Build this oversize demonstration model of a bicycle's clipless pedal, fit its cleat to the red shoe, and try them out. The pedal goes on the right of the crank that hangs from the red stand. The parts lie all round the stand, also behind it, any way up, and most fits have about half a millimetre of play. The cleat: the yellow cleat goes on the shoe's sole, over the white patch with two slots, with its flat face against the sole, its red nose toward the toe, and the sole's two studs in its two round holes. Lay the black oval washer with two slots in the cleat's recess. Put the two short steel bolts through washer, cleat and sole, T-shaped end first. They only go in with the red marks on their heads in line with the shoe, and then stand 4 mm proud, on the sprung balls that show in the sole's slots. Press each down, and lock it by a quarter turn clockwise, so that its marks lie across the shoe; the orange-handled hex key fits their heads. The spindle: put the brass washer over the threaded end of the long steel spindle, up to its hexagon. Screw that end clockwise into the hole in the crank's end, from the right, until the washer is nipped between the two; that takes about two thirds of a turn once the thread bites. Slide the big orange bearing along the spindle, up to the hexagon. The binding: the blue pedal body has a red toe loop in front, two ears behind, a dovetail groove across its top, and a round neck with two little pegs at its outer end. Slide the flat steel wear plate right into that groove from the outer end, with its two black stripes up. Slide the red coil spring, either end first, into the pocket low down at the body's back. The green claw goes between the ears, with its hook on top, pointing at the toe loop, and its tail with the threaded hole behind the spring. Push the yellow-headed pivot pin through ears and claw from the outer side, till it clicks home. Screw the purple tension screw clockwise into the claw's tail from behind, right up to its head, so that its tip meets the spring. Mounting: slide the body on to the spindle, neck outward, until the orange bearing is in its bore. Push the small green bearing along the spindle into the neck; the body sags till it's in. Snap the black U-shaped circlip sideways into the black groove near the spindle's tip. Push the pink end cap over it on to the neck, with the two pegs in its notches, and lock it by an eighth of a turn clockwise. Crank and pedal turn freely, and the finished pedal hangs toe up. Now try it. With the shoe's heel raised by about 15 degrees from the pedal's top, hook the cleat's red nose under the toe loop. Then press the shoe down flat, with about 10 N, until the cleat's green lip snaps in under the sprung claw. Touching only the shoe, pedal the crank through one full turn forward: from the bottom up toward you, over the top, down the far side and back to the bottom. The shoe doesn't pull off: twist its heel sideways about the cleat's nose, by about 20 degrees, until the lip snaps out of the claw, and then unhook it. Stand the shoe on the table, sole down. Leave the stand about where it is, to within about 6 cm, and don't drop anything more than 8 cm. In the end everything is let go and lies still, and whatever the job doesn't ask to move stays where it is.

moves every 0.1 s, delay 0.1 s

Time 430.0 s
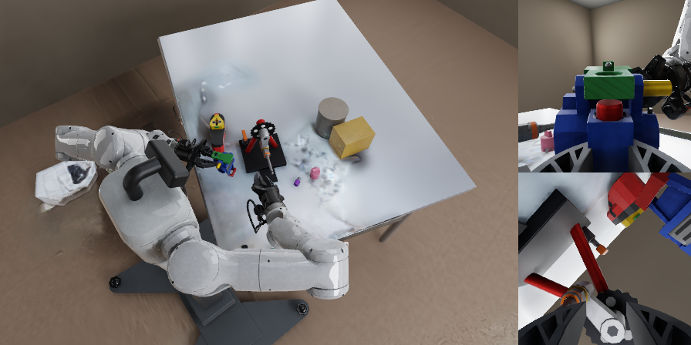C560 R498768405470521593430429494029e533692300 L459768417592488463463504407025e343728410

R509506502506501500500
R508506501504501500500
R508505501504501500500
R506504501504501500500
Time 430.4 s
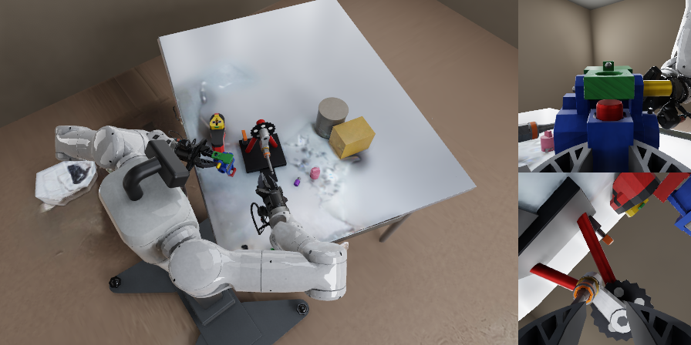C560 R502771405472514595430430490029e534698300 L459768417592488463463504407025e343728410

R507504501504502500500
R505503501504501500500
R505504501503501500500
R505503501
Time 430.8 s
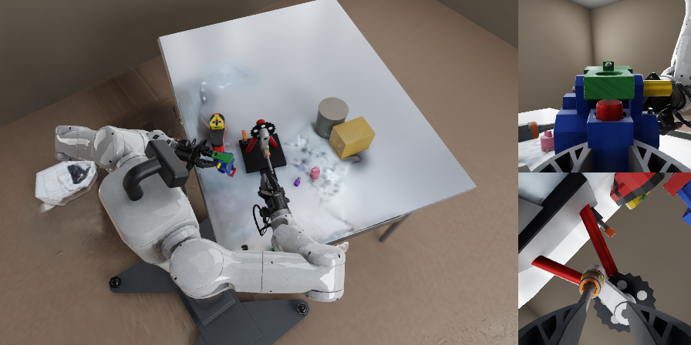C560 R504772405473509596429430487029e533702300 L459768417592488463463504407025e343728410

R504503501502501500500
R503502502503501500500
R502503501
R502502501502500500500
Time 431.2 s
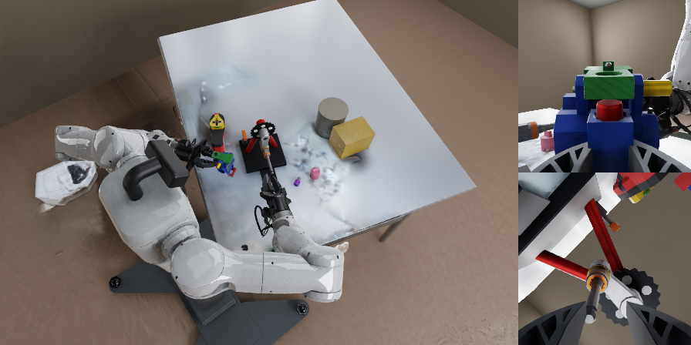C560 R506773406475507597429431486029e533704300 L459768417592488463463504407025e343728410

R503501501503500500500
R502501501
R502502501
R502502501502501500500
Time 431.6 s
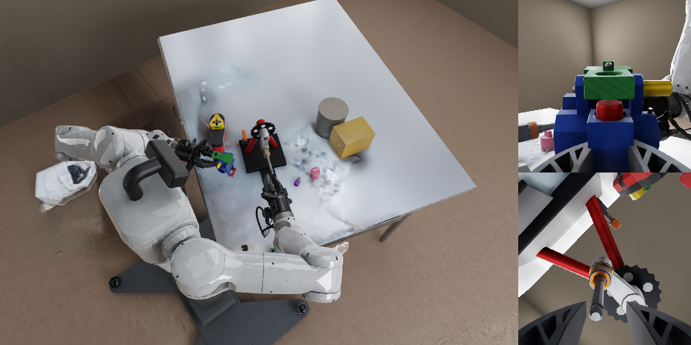C560 R507774406475504597429431485029e533707300 L459768417592488463463504407025e343728410

R502502501
R501502501502500500500
R502501501
R502502501502501500500
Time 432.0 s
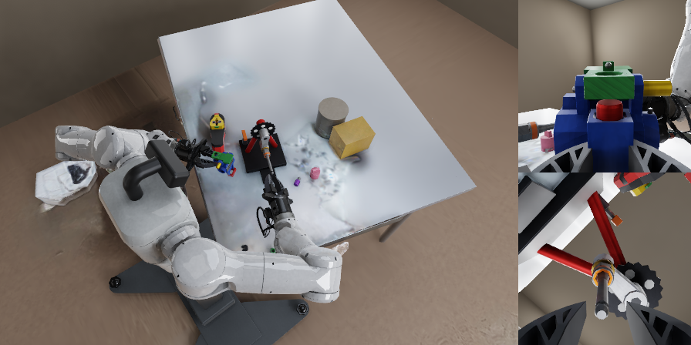C560 R508774406476502597429431484029e533708300 L459768417592488463463504407025e343728410

R502502501
R501502501
hold
Re499504497
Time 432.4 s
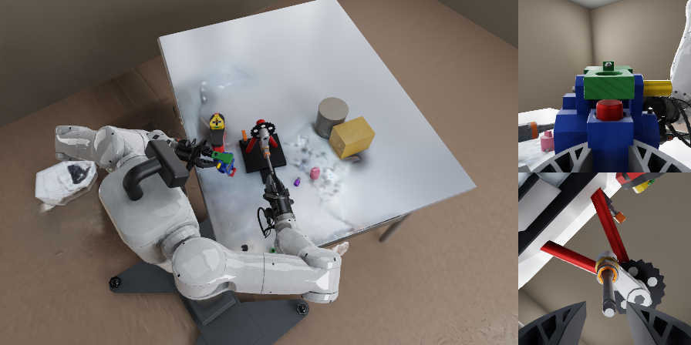C560 R509775406477501597429431483029e532710300 L459768417592488463463504407025e343728410

Re499504497
hold
hold
hold
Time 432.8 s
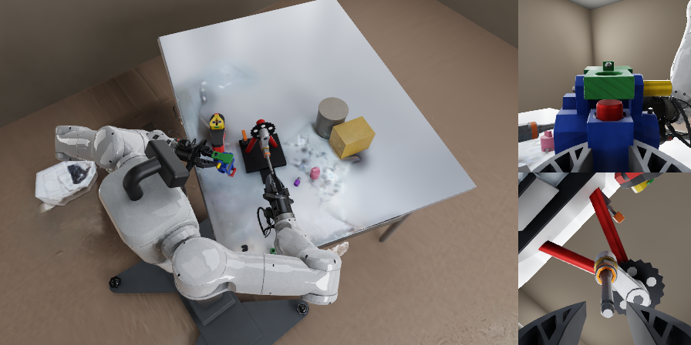C560 R509775406476500597429431483029e532710300 L459768417592488463463504407025e343728410

R498500505
R497500510
R495499512
R496500512
R496500511
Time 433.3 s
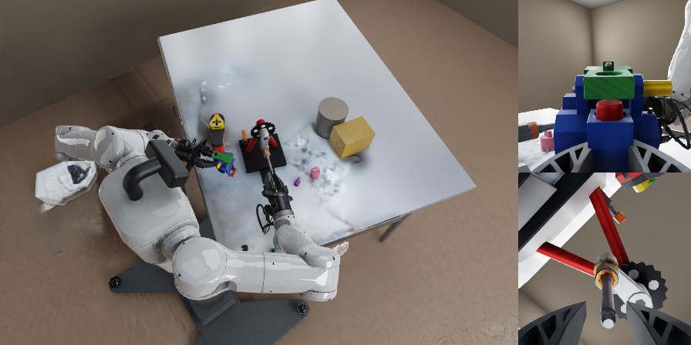C560 R508775410477500597429432483029e532711302 L459768417592488463463504407025e343728410

R497500510500500501500
R497500510
R497500509
R497500506
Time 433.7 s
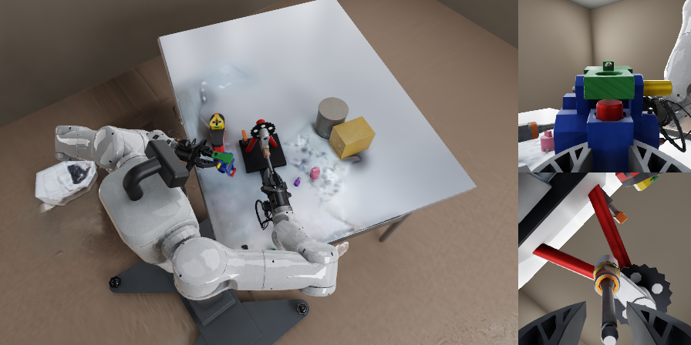C560 R507775414477500597430431483029e532712305 L459768417592488463463504407025e343728410

R498500505
R498500506
R498500506
R498500505500499501500
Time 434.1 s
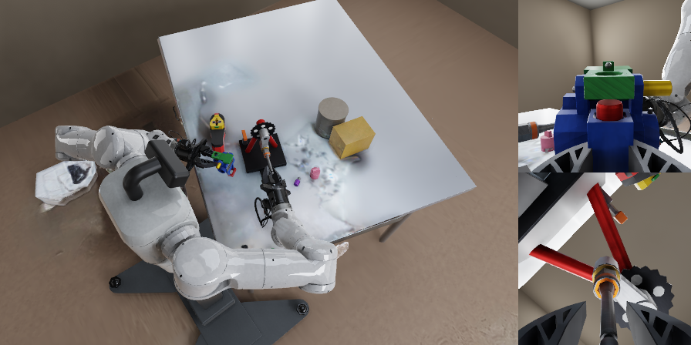C560 R507775416477500597430431483029e531712306 L459768417592488463463504407025e343728410

R498500505
R498500505
R497500505
R498500504
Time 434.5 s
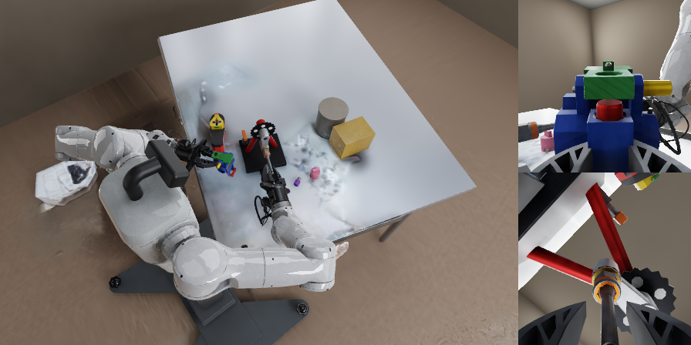C560 R506775417476500597430431483029e531713308 L459768417592488463463504407025e343728410

R498500504
R498500504
R498500504
R499500504
